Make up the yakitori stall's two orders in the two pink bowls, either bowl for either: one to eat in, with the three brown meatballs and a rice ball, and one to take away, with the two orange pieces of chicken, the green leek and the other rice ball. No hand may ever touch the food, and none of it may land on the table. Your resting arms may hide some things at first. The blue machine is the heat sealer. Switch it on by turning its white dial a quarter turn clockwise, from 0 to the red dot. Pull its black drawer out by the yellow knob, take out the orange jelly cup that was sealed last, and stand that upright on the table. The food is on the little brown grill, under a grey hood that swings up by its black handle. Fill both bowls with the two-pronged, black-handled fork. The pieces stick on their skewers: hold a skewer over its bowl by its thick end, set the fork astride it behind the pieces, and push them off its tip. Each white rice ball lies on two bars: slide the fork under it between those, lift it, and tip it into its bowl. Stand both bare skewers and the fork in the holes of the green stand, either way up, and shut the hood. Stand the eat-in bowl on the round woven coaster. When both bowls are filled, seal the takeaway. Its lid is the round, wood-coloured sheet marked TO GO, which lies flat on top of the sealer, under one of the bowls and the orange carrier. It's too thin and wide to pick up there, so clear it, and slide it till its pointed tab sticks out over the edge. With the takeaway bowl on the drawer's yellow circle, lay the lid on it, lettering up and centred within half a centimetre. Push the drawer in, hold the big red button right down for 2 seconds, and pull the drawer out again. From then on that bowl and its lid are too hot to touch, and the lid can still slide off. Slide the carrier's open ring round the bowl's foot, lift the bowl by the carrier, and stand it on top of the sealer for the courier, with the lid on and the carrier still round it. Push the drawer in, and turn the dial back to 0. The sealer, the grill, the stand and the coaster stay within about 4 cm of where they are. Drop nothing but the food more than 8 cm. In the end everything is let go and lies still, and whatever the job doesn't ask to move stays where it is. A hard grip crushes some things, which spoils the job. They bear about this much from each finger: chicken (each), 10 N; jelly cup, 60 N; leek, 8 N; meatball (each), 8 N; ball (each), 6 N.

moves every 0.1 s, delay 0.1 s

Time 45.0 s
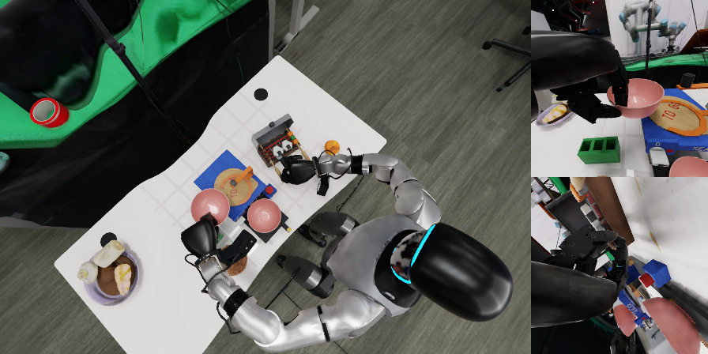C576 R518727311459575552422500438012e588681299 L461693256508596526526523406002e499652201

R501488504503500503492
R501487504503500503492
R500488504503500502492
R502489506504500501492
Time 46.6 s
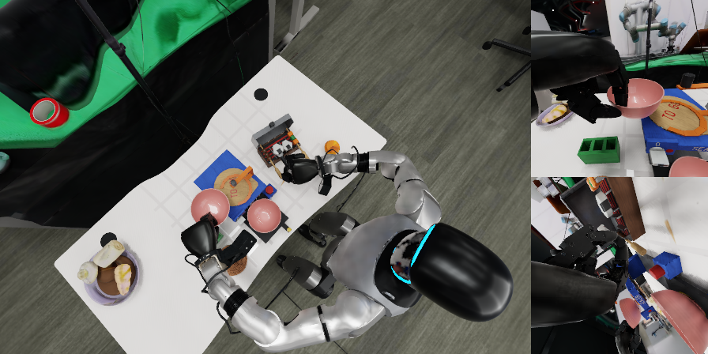C576 R518719311456571555422500438012e591678301 L461693256508596526526523406002e499652201

hold
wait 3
R503498487500494500492
R507496474500488500492
R510494457501481500492
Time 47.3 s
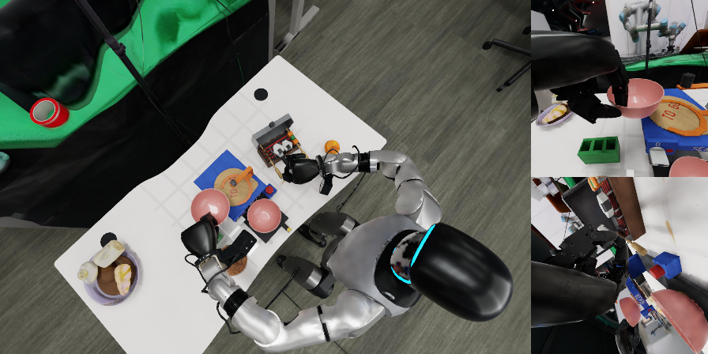C576 R520718309453570554425501434012e593678301 L461693256508596526526523406002e499652201

R511493445500476500492
R510492439500473499492
R509493438500472499492
R505494436500472499492
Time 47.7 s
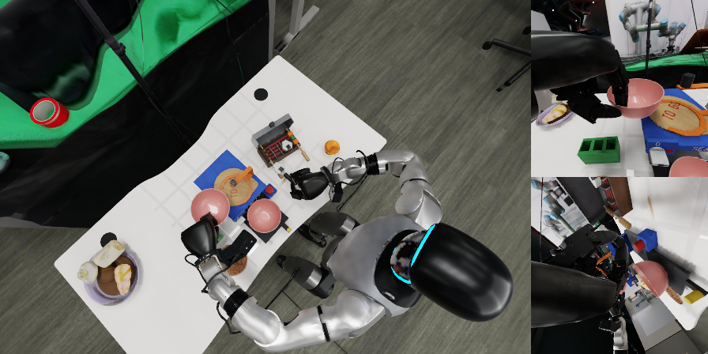C576 R523715290440570538447502415012e595676302 L461693256508596526526523406002e499652201

R500494437500472500492
R495498440500473499492
R492502439499473499492
R494506451499478499492
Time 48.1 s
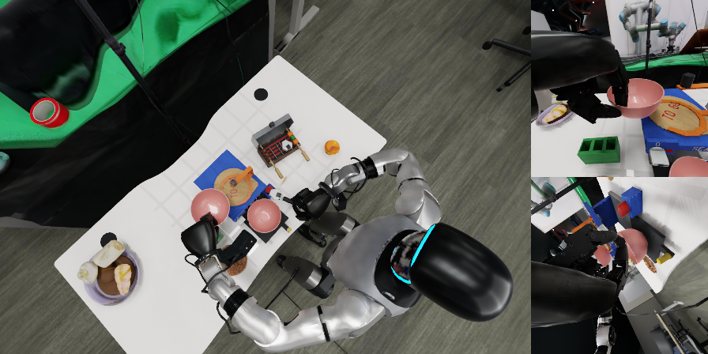C576 R522713272430569520477504403012e591676302 L461693256508596526526523406002e499652201

R496509463499484498492e475503498
R499508478499491498492e484500500
R500504485497496499492
R502502489496498499492
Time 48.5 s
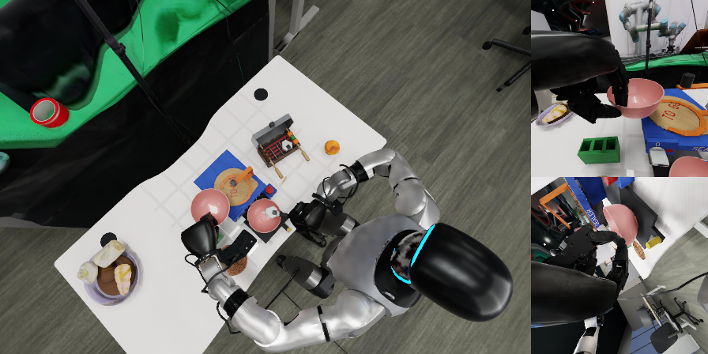C576 R521715265429569512489506401012e584677302 L461693256508596526526523406002e499652201

R500500490496499500492
R500500490497498499492
R500500491497499499492
R500500493
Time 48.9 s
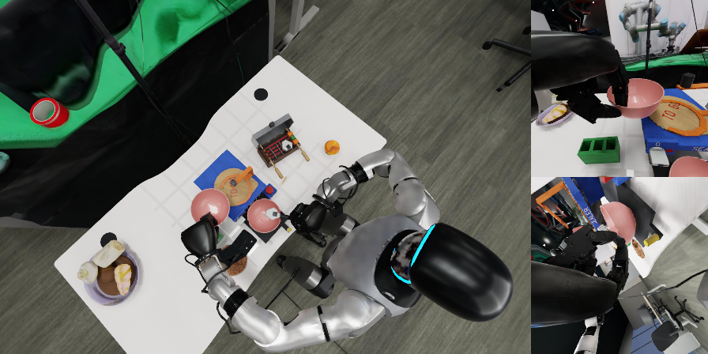C576 R521715263429570510490504401012e584677302 L461693256508596526526523406002e499652201

R500500496
R500500497
hold
hold
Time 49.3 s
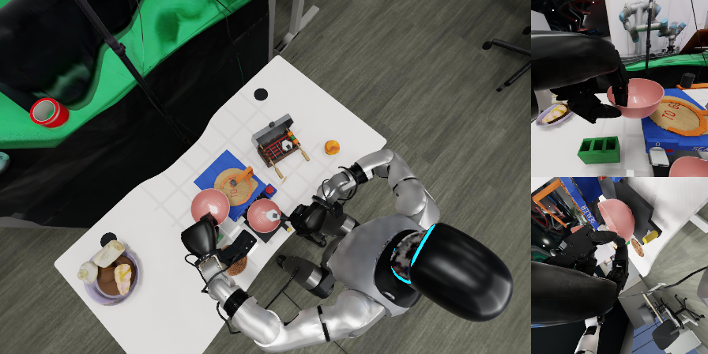C576 R521715262429570509490503401012e583677302 L461693256508596526526523406002e499652201

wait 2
R499498498498501494492
R497495497497503488492
R495492496494505482492
R494490495493506478492
R494491496492507476492
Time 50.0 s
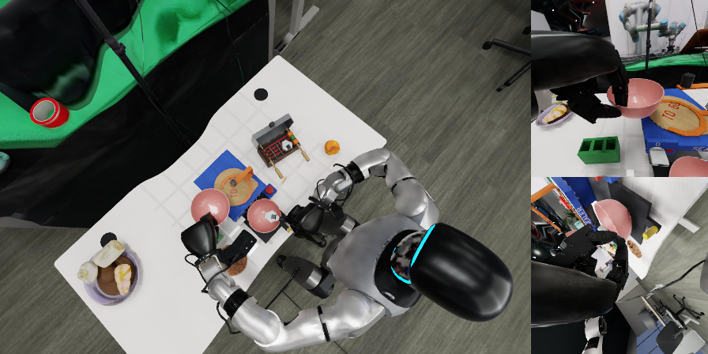C576 R519713261444582508486501401012e578676302 L461693256508596526526523406002e499652201

R494492498492507475492
R492493499492508475492
R489493500491508475492
R488494501491508477492
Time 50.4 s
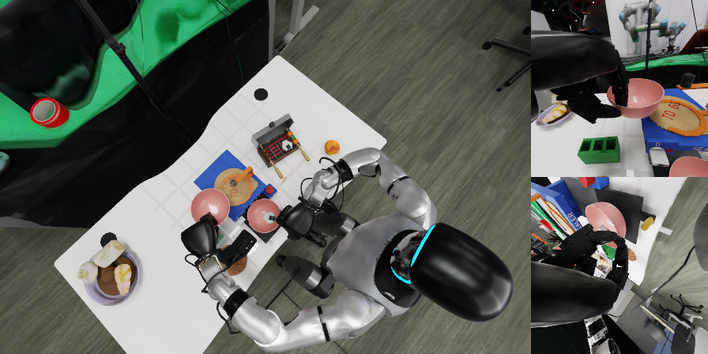C576 R517711259472596504479498402012e569673301 L461693256508596526526523406002e499652201

R488494503491508478492
R491494503492507482492
R493495503494506486492
R496497502496503492492
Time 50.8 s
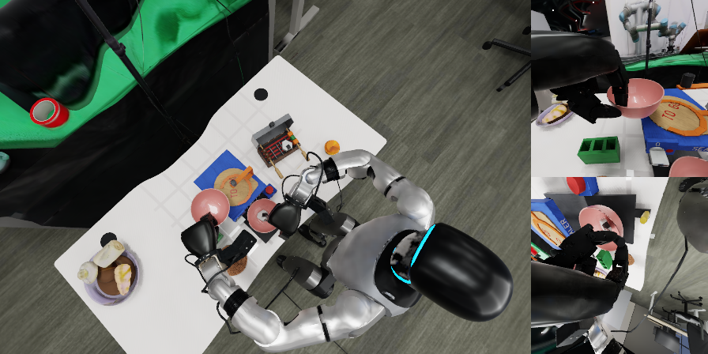C576 R514710259494600497470496405012e562670299 L461693256508596526526523406002e499652201

R497497502498502497492
R498498502
R497497502
R503492501502499505492
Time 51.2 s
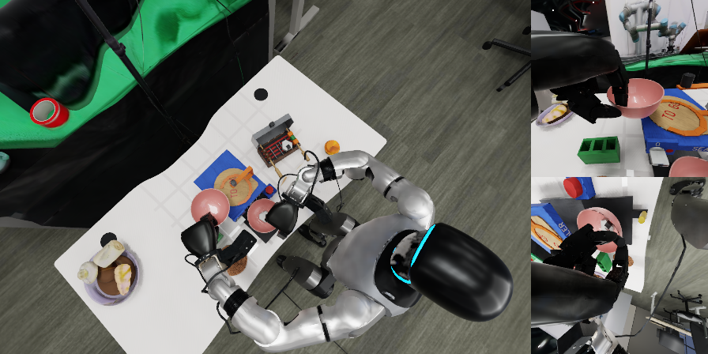C576 R514709259497600496469495405012e562670298 L461693256508596526526523406002e499652201

R509486500503498509492
R511483499504498511492
R508485504505500511492
R503490504503500507492
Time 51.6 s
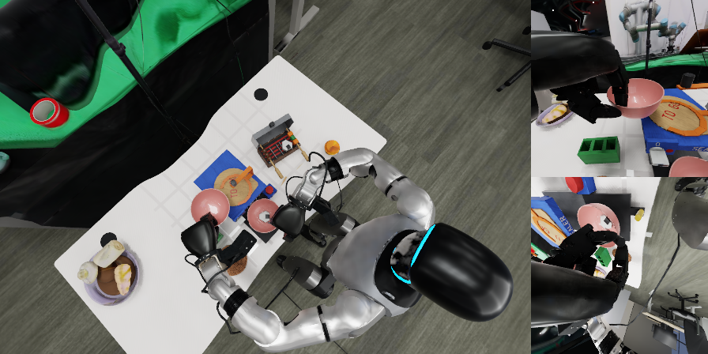C576 R518705257488599498474495403012e565670300 L461693256508596526526523406002e499652201

R500495506502501504492
R497498507502502502492
R497499508502502502492
R497499508502503501492
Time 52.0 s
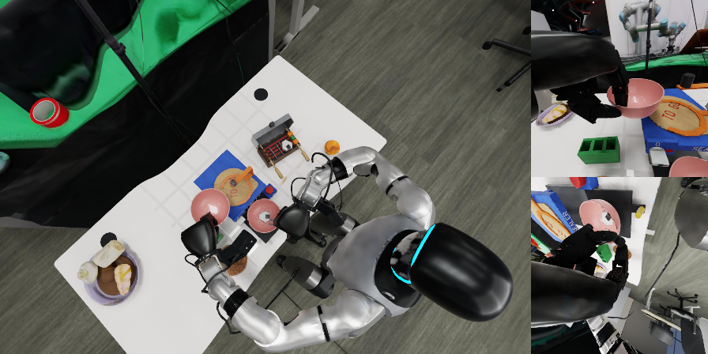C576 R518704256486599498476495403012e566670301 L461693256508596526526523406002e499652201

R497499508501503501492
R498499506
R499499503
hold
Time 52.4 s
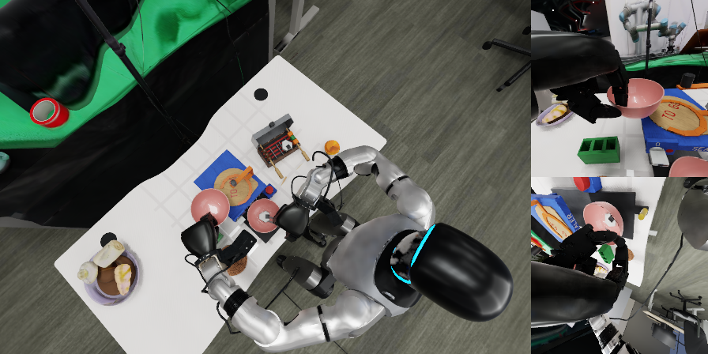C576 R518704258485599499474495404012e567670302 L461693256508596526526523406002e499652201

hold
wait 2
R503494504
R506487507501501500492
R512486523503504502492
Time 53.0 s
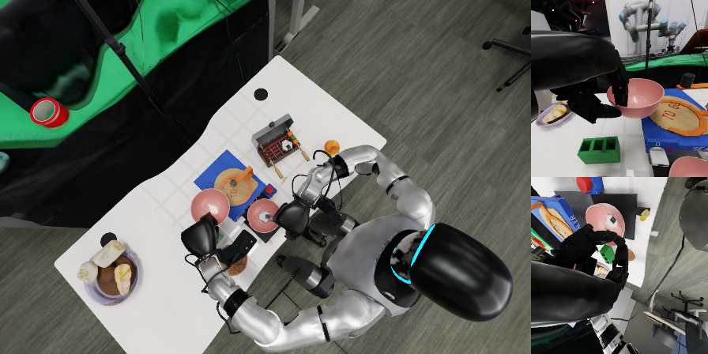C576 R519703260485599501472497404012e570669303 L461693256508596526526523406002e499652201

R514487535505506505492
R521499549509513511492
R527508552511517517492
R530522552515523521492
